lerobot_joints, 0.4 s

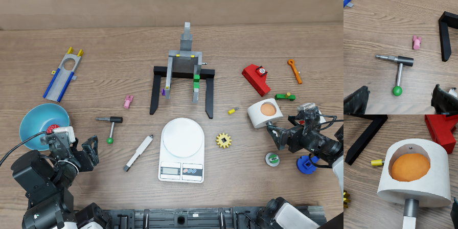R joints -38 75 35 -26 -49 -46, 274 -314 121, 68 43 -60, 39 -90 -20, 89. L joints 29 33 23 -33 30 8, 226 280 165, 81 -12 -58, 1 -97 23, 57. Camera 65 26 792, 35 0 -94, -3 -100 -1
{"right_j1.pos": -38.4, "right_j2.pos": 75.1, "right_j3.pos": 34.8, "right_j4.pos": -26.4, "right_j5.pos": -49.0, "right_j6.pos": -46.2, "right_grip.pos": 98, "left_j1.pos": 29.1, "left_j2.pos": 32.7, "left_j3.pos": 23.4, "left_j4.pos": -32.7, "left_j5.pos": 29.9, "left_j6.pos": 7.7, "left_grip.pos": 62}

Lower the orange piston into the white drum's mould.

{"right_j1.pos": -26.9, "right_j2.pos": 73.0, "right_j3.pos": 46.0, "right_j4.pos": -36.8, "right_j5.pos": -31.6, "right_j6.pos": -21.7, "right_grip.pos": 99, "left_j1.pos": 47.7, "left_j2.pos": 59.0, "left_j3.pos": 38.9, "left_j4.pos": -49.3, "left_j5.pos": 35.3, "left_j6.pos": 13.1, "left_grip.pos": 62}
